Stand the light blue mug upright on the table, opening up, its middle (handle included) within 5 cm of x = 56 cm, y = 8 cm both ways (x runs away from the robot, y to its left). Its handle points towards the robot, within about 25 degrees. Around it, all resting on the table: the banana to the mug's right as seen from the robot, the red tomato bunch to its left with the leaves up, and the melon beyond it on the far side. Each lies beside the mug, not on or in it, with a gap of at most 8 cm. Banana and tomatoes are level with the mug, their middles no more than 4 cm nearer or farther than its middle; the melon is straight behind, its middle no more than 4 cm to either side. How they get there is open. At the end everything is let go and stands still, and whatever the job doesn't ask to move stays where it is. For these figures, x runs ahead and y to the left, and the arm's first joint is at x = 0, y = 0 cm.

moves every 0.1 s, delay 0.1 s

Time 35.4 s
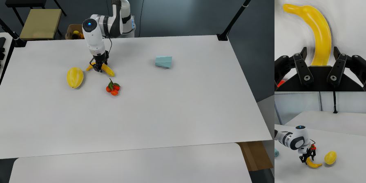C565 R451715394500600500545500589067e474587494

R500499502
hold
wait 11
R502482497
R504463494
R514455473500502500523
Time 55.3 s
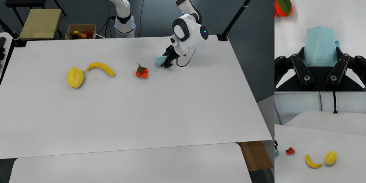C565 R549709405458589517519490598074e510601480

R500456502
R500467504
R500478505503498501490
R500484506503498501490
R500485506503498501490
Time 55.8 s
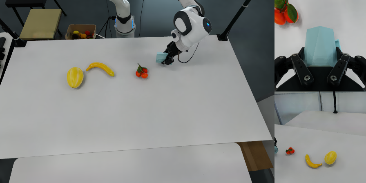C565 R549701404459590515520493598074e508599483

R500485505503498501490
R500486504503499501490
R501489503
R501493502
R502498501
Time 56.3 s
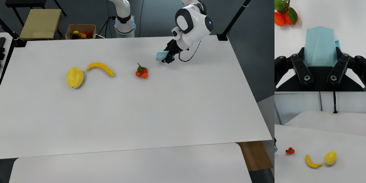C565 R549698405457589517518491598074e508599483

R502501501
R502503501
R501503501
R501503501
R501503500
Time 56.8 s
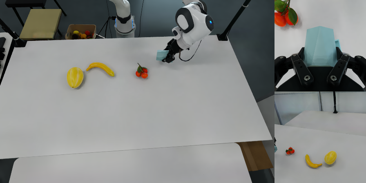C565 R549697405457589517518490598074e508599483

R500502500
R500502500
R500502500
R500502500
hold
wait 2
